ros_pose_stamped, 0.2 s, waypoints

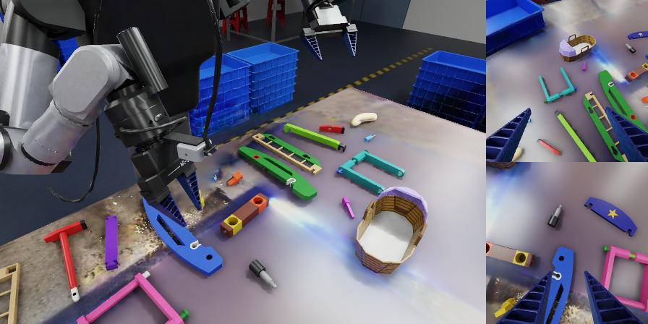R 368 -153 144, 50 16 -85, 40 -92 6, 47. L 246 419 293, 75 -31 -58, -39 -92 -1, 103. Camera 720 -321 550, -61 51 -60, 64 77 0
right_pose: {position: {x: 0.3683, y: -0.1532, z: 0.1443}, orientation: {x: -0.939, y: -0.204, z: -0.275, w: 0.027}}
right_gripper: {position: 0.0472}
left_pose: {position: {x: 0.2458, y: 0.4194, z: 0.2934}, orientation: {x: 0.872, y: -0.178, z: 0.448, w: 0.087}}
left_gripper: {position: 0.1034}

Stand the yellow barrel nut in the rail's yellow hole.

right_pose: {position: {x: 0.3185, y: -0.1229, z: 0.1275}, orientation: {x: -0.942, y: -0.281, z: -0.185, w: 0.011}}
right_gripper: {position: 0.0460}
